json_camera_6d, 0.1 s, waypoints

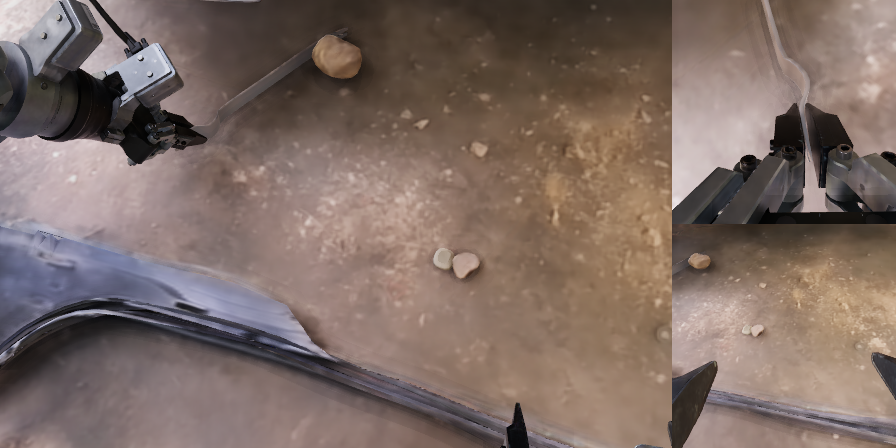R 169 126 531, 10 -48 87, 99 11 -5, 100. L -146 -92 855, 51 7 85, 50 78 -37, 6. Camera 765, 0 -41 -91
{"right": {"position": [0.169, 0.126, 0.531], "rotation": [0.077, -0.870, -0.487, 0.993, 0.113, -0.046], "gripper": 0.100}, "left": {"position": [-0.146, -0.092, 0.855], "rotation": [0.696, -0.618, -0.366, 0.502, 0.783, -0.367], "gripper": 0.006}}

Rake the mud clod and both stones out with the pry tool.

{"right": {"position": [0.169, 0.126, 0.531], "rotation": [0.076, -0.867, -0.492, 0.992, 0.116, -0.051], "gripper": 0.100}, "left": {"position": [-0.129, -0.071, 0.843], "rotation": [0.761, -0.521, -0.385, 0.369, 0.837, -0.403], "gripper": 0.000}}
